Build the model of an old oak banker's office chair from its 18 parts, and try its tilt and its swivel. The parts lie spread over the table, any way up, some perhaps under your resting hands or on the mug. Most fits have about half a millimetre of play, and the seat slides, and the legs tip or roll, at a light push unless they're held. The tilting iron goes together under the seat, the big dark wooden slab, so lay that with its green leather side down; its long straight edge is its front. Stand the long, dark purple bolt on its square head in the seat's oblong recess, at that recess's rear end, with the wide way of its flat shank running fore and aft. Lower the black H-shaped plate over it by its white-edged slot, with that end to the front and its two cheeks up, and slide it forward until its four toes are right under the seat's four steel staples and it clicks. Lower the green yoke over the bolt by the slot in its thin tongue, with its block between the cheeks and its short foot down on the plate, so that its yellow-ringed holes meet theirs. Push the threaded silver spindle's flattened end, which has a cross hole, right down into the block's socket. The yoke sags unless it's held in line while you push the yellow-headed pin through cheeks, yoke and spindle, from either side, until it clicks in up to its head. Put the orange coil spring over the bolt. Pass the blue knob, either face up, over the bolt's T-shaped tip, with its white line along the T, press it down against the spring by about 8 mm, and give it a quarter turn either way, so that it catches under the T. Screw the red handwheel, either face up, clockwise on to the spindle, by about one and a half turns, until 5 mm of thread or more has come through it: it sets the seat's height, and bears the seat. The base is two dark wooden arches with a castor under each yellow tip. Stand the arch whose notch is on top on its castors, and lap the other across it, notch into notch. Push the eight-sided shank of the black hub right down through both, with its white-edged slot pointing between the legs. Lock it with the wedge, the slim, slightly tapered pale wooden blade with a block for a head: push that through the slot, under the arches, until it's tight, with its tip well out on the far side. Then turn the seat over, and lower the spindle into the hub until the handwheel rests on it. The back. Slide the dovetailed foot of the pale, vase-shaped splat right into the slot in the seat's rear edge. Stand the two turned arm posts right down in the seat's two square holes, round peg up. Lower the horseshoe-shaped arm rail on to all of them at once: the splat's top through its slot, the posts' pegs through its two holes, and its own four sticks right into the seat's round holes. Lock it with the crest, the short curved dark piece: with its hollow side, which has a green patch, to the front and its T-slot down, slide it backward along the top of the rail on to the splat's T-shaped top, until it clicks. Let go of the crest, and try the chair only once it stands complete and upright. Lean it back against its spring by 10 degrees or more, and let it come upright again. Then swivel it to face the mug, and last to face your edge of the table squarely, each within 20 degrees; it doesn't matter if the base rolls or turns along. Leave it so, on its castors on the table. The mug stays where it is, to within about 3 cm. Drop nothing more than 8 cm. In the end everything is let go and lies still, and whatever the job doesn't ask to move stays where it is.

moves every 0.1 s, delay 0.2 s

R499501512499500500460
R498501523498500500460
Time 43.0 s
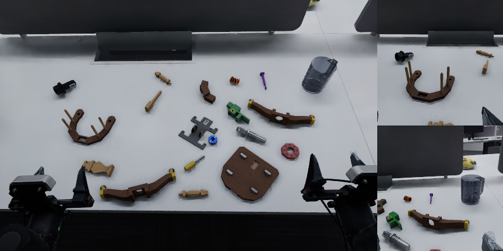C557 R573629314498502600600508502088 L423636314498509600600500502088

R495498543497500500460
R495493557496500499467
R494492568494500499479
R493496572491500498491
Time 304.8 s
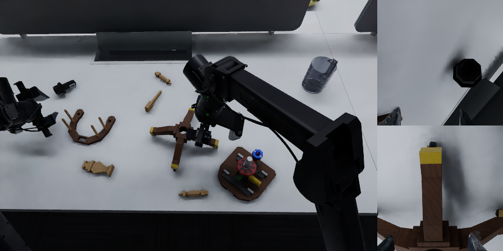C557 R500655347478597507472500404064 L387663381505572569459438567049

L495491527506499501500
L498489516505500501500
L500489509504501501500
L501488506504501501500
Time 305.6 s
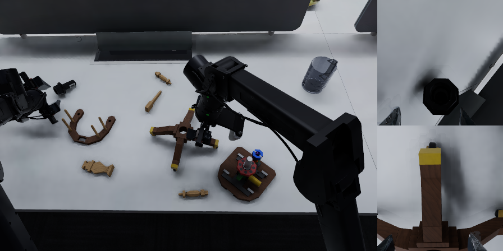C557 R500655347478597506472500404064 L384665392500569573456435562049

L501488505504502500500
L501488505504502500500
L501488505504502500500
L501488505504502500500
L501490504504502501500
L501492503503501501500
L500494502
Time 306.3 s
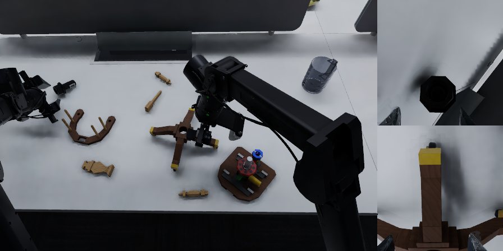C557 R501655347478597506472500404064 L385664393501567574456434561049

L501495501
L501496500
L501496501
L501496501
L500496500
L501496500
L501496500
L501496501
L501496500
L501496500
L502500505
L503504509502500501500
L503504509
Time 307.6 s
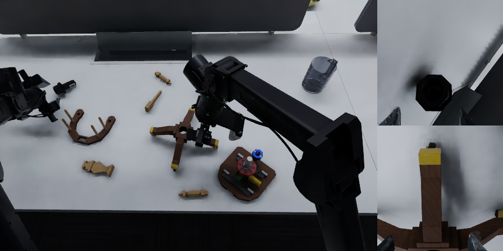C557 R501655347478597506472500404064 L384664394501566575457433560049

L501506508
L500503508
L500503508
L500503506
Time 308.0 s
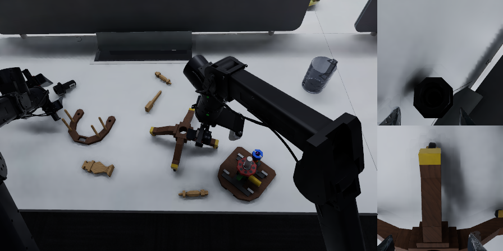C557 R501655347478597506472500404064 L385666396501566575457432560049

L500503506
L500503506
L500504507
L500503505
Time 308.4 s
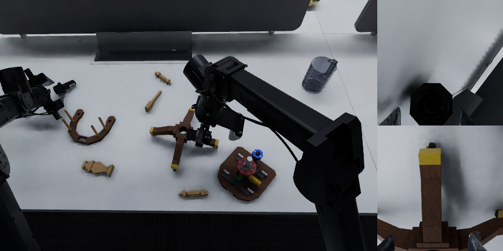C557 R501655347478597506472500404064 L385667398501565576457432559049

L501501503
hold
L500498501
hold
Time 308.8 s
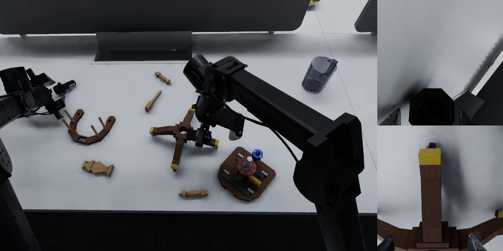C557 R501655347478597506472500404064 L385668400501566575457432560049

L500499501500500501460
L500499501500500501460
L500499501500500501464
L500499501500500501469
L500499501500500501469
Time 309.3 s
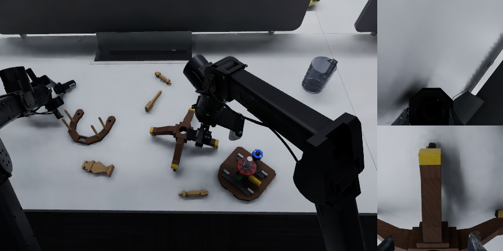C557 R501655347478597506472500404064 L385668400501565576457432559032

L500499500501500501469
hold
hold
hold
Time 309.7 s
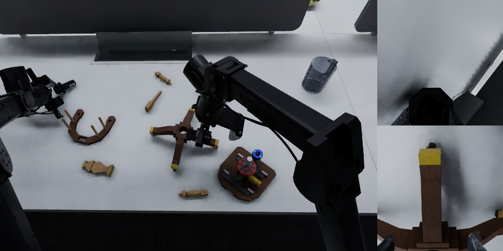C557 R501655347478597506472500404064 L385668400500565576457432559032

hold
R510496501502494499500 L500490500
R521492502504489498500 L501481500
R535485504511474496500 L504470506
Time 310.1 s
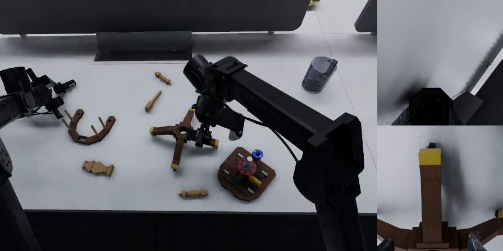C557 R501656346478597506473500404064 L385668400500565576457431559032

R542478505518462495500 L507459514
R542477507522451491500 L521451514500498500490
R540479509524447488500 L536448510498496498490
R538481508524445485500 L551451500498495497490
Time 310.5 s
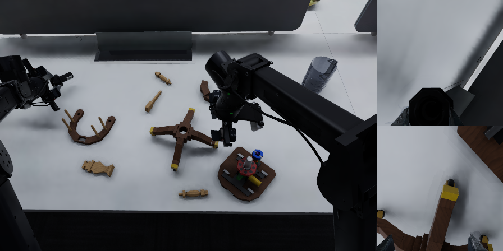C557 R514651347479597510506512401064 L386659403499566575458431559032

R537481508523445483500 L556455492498494498490
R537481509522445480500 L556464484497495500490
R538481509522445478500 L556470479497496502490
R538481508520448476500 L557474475497504508490
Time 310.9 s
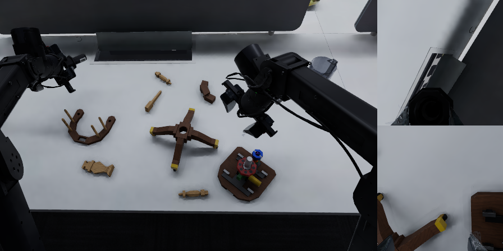C557 R529646349483596523567529432064 L406642404497568574455433559032

R539480508518452476500 L558478473496510513490
R538481508515460478500 L558482471496517519490
R537482507512467481500 L557484469496522523490
R528485506508478487500 L557487467497528527490
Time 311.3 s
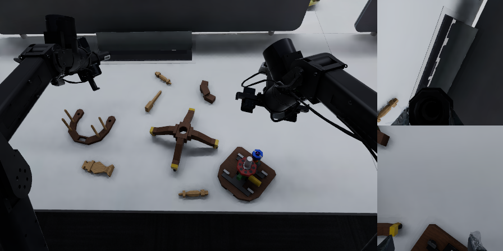C557 R543640351488593535598516490064 L429632396495570571468432566032

R520488505506486492500 L556488465498531530490
R509492504504493496500 L556492464500535532490
R502493503503496498500 L555494463501539534490
R500495503 L552497463502541535490
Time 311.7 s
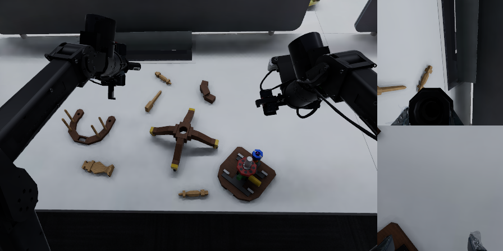C557 R553636352492591540599502516064 L453628384499572569517432571032

R499495502 L550498462504542536490
R499495502 L547502462506543536490
R499495503 L544505463507544535490
R500495503 L537510466509541532490
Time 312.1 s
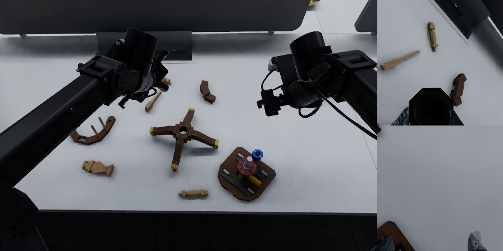C557 R554636352492591540598501518064 L475628369506573568575452545032

R500495503 L531513468510538530490
R499495502 L520516474509530524490
R499495502 L512518479509524519490
R499495503 L503515487507515512490
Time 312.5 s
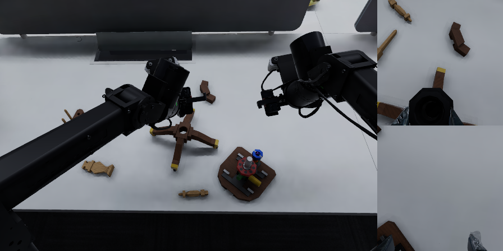C557 R554636352492591540598500519064 L489634355515573567599485495032

R499495503 L499510494505508506490
R499495502 L500501500504503502490
R499495502 L501497501
R500495503 L501495502
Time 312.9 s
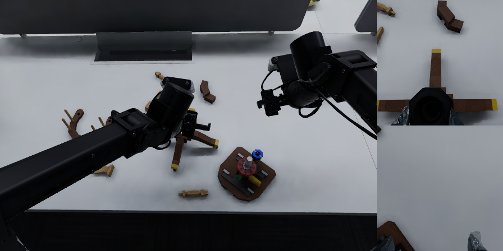C557 R554636352492591540598500519064 L490641349517572567597500475032

R500495503 L499496502
R499495502 L499496502
R499495502 L499496502
R499495503 L499496502
R499495503 L499497502
R499495502 L499497502
R499495502 L500497502
R500495503 L500498502
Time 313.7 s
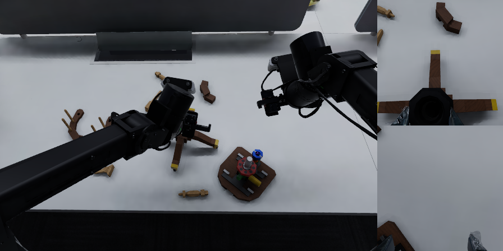C557 R554636352492591540598500519064 L491640349518571568597500474032

R500495503 L499498501
R499495502 L500498501
R499495502 L500498502
R499495503 L500498502
R499495503 L500498501
R499495502 L500498502
R499495502 L500497502
R500495503 L500498501
R500495503 L501501501500499500490
R499495502 L502503501499499500490
R499495502 L502506501498499500490
R499495502 L502506501
R499495503 L502503501
R499495503 L502501501
